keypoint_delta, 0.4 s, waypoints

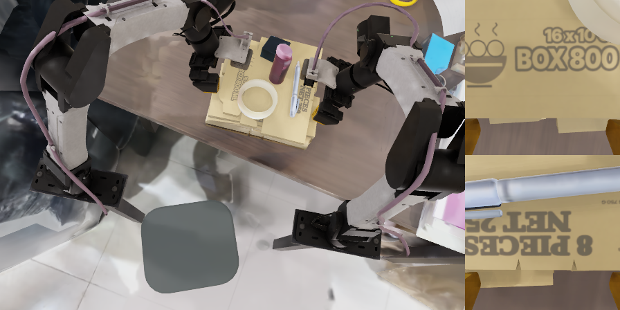R 262 788 378, -37 93 7, 23 2 97, 94. L 20 785 443, 36 93 -9, -24 -1 -97, 94. Camera 867, 6 96 28, 100 -6 0

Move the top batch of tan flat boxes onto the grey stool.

R481497503477486499469489500 L517495487512488487522494485
